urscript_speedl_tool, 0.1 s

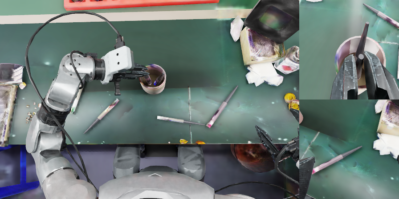R 267 510 10, -33 59 74, 91 0 41, 82. L -36 547 136, 86 50 8, 12 -6 -99, 7. Camera 701, -4 99 11, 100 4 0

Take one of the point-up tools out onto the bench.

speedl(in_tool([0.000, 0.000, 0.000, 0.00, 0.00, 0.00]), a=5) # right
rq_move(0) # right
speedl(in_tool([0.144, 0.005, -0.092, 0.00, 0.00, 0.00]), a=5) # left
rq_move(245) # left
